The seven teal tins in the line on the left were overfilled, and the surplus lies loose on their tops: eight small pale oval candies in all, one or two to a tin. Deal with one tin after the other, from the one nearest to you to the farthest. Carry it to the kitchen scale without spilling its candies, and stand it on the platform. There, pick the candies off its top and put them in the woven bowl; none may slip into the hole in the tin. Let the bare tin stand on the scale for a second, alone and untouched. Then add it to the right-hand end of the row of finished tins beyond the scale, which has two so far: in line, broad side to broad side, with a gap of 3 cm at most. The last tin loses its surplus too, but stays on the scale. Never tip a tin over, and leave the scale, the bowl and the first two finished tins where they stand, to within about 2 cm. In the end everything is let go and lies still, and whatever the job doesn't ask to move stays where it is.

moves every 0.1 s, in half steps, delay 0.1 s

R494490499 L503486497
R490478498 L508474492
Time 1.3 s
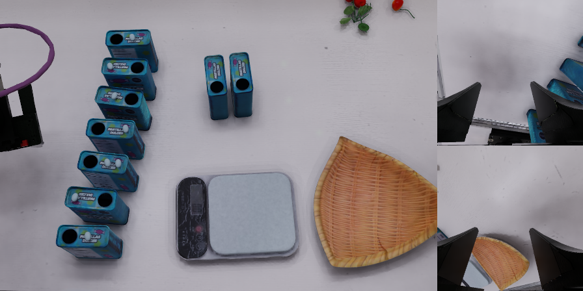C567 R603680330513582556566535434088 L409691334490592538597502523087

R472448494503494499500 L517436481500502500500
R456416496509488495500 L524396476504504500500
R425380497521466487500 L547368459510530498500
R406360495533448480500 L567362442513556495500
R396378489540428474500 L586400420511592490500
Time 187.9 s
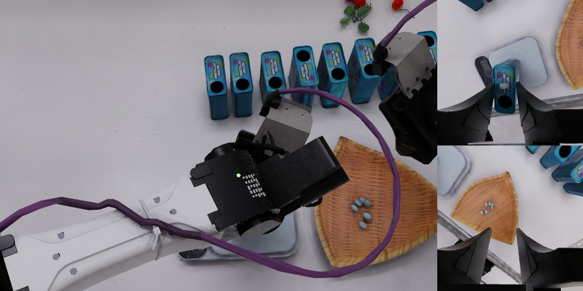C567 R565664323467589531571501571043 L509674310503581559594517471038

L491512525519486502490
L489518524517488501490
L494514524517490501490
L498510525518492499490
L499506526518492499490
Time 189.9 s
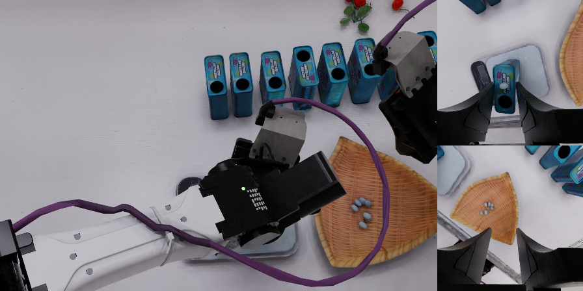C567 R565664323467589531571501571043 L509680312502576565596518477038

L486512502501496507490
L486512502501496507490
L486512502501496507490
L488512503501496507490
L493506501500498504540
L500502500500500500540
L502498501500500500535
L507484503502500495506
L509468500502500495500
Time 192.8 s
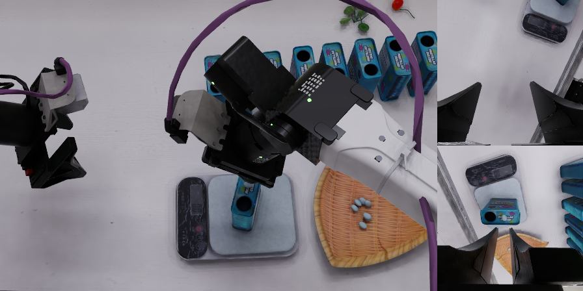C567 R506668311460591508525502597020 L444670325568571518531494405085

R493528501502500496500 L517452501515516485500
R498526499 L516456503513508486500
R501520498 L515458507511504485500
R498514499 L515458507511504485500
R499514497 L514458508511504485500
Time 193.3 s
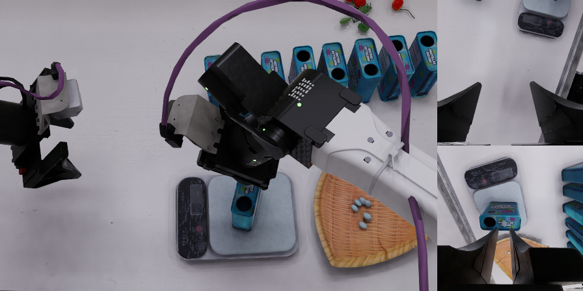C567 R505669312460591509525502597020 L445669324570570515525495403085

R499514497 L514458508510502487500
R499514497 L512464508510502487500
R499514497 L510478502507502490500
R501514498 L507488499503500493500
R503510499 L504492500
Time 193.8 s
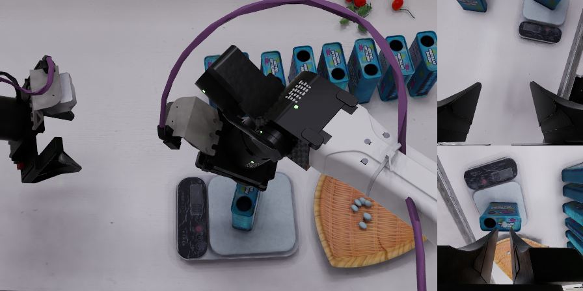C567 R505671311461592509525501597020 L446665325574565516524498403085

R502504501 L503496499
hold
hold
hold
R497504501501500503500
R497510503
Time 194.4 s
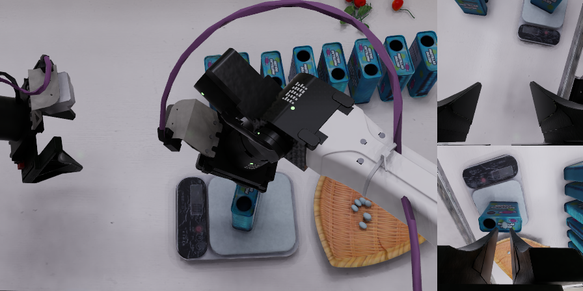C567 R505671311462592509525501597020 L447664325575564517524498403085

R499518502
R499518502
R500518500 L498504499
R499514502 L498504499
R502510501 L498504499
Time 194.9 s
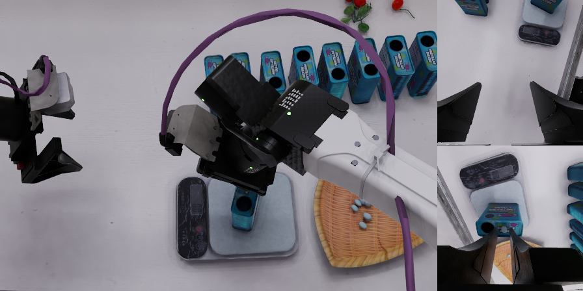C567 R506676311462592508525502597020 L447664325574564517524499403085

R502506501 L498504499
L498504499
L498504499
R503496499 L498504499
R503496499 L498504499
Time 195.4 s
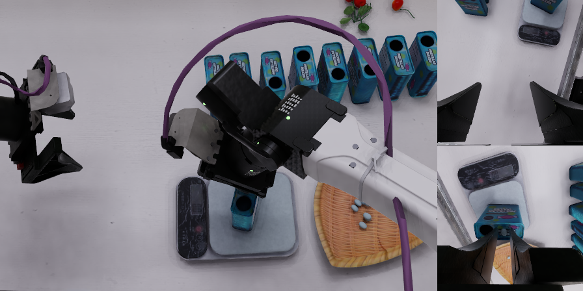C567 R505678311462592509525501597020 L447664325574564517524499403085

R503496499 L498504499
hold
hold
hold
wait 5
R501498498498500499485
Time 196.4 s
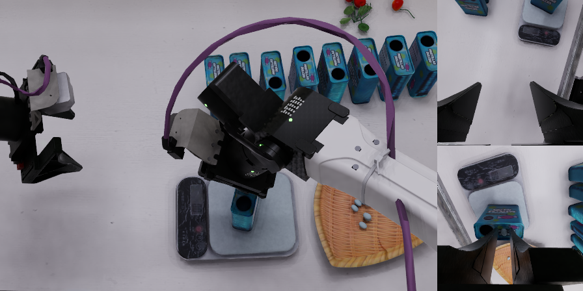C567 R506678311461592509525501597020 L447664325574565517524499403085

R499498497498500499485
R501498498498500499491
hold
R501484498
R501470498
R503450499
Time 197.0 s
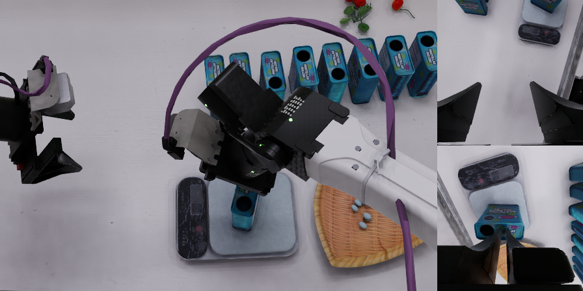C567 R506677310462592508525502597008 L446664324574565517524499403085

R502432505504502502500
R529440513506518505500
R560458518506532507500
R612480524508552508500
R648496531511564509500
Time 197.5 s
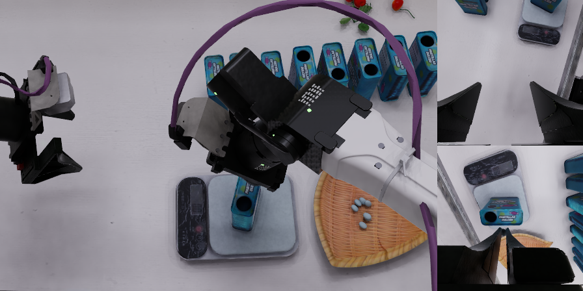C567 R513669310461591511534503594008 L446664324574565517524498403085

R664516540515572511500
R662528548518572513500
R647558552521568512500
R636582554520562509500
R608598548519550506500
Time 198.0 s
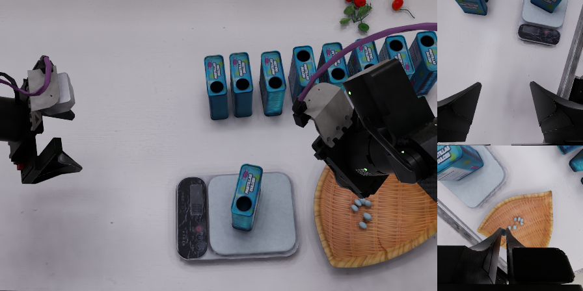C567 R548678312467589530571503570008 L446664324574565517524498403085

R588600548518540504500
R557590543516528503500
R538578539517518501500
R518556534515510500500
R509544528509506500500
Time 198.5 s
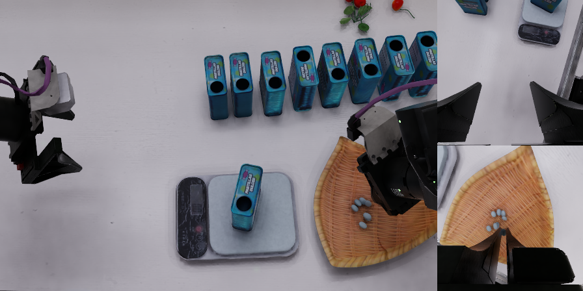C567 R560697312472589537582503557008 L446664324574565517524498403085

R506528525507506499513
R508518521505506498513
R506512516505504498511
R506510516503504497500
R507498514
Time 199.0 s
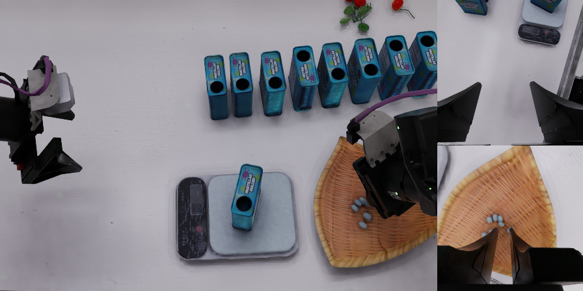C567 R560700313472588538583502556020 L446664324574565517524498403085

R507486514
R507452514
R504416515504504500500
R493366525518502508514
R482336525528498515514
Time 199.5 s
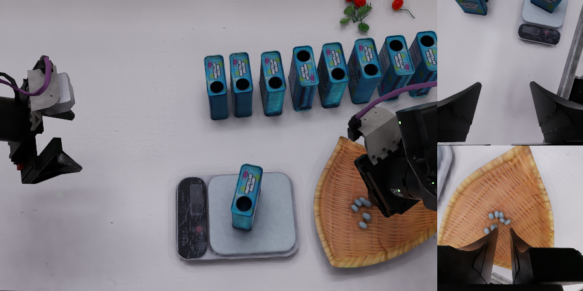C567 R560692314471587539583502556024 L446664324574565517524498403085

R467330520539494526532
R455334517544490533523
R449354517543488537533
R447366520543488537518
R451382526538490532522
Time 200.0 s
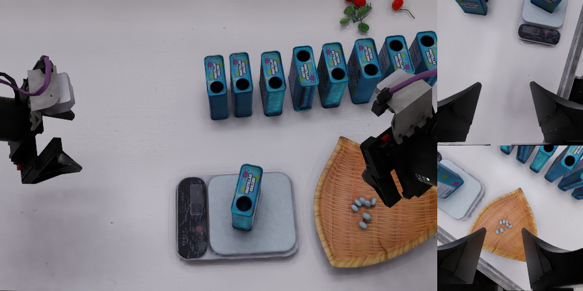C567 R554664315455568557579502561073 L446664324574565517524498403085

R455392532537490530511
R462408531533492524510
R466422531529494517500
R475438526523496512500
R480448524520498509500
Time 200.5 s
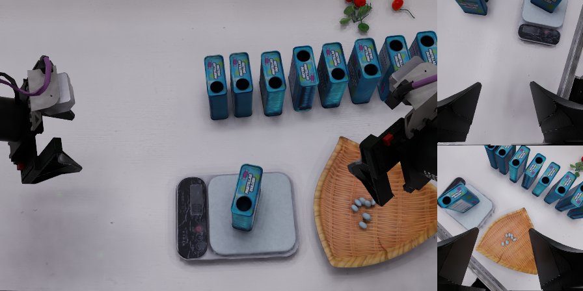C567 R549654317446556563577503564086 L446664324574565517524498403085

R485454524516500507500
R488456523516500507500
R488458523515500507500
R489458524515500505500
R491464520514500504500
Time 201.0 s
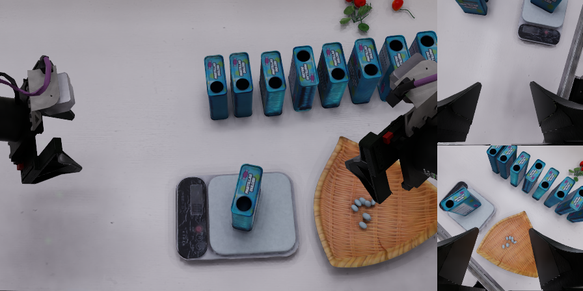C567 R549651318444553564577503564086 L446664324574565517524498403085

R493478515510500502500
R498494510
R500504504
R501508503
R502508501
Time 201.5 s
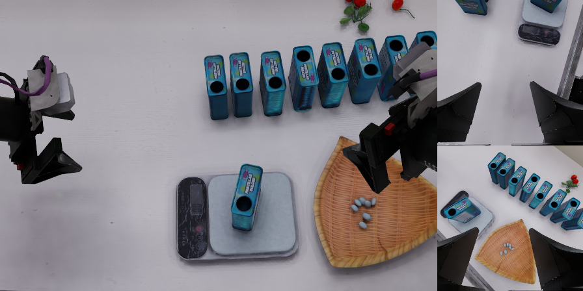C567 R547648320443548566576501565086 L446664324574565517524498403085

R503506499
R503504499
R503504499
R503504499
R503504499
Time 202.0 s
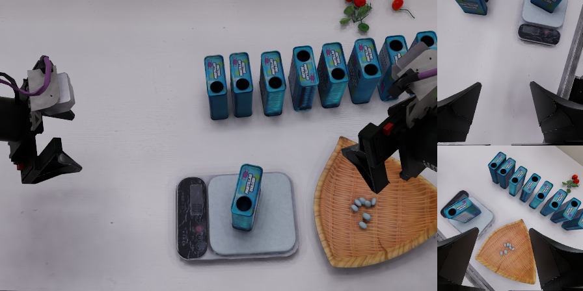C567 R547648320443549566576501565086 L446664324574565517524498403085

R503504499
R501504498
R501504498
R501504498
R501504498
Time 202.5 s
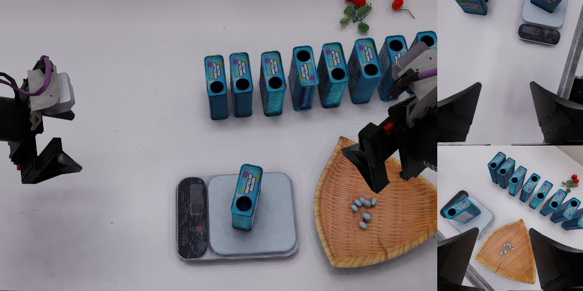C567 R547648320443549567576501565086 L446664324574565517524498403085

R501504498
R501504498
R501504498
hold
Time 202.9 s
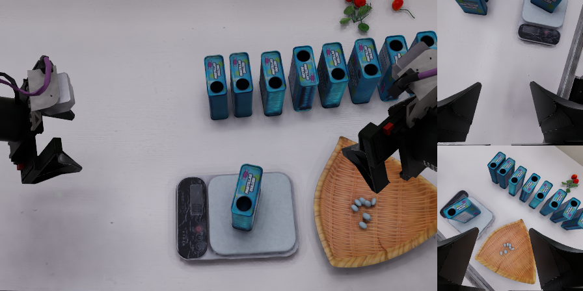C567 R547648320443549567576501565086 L446664324574565517524498403085

R501504498
done
